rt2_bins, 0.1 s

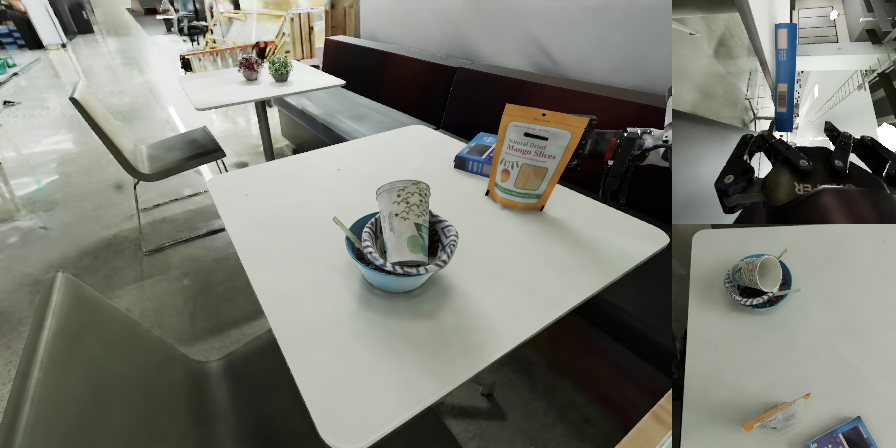R 594 -445 50, 79 60 -9, 8 4 100, 85. Camera 121 441 422, 71 -37 -60, -48 -88 -4

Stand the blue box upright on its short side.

0 128 128 128 128 128 128 11
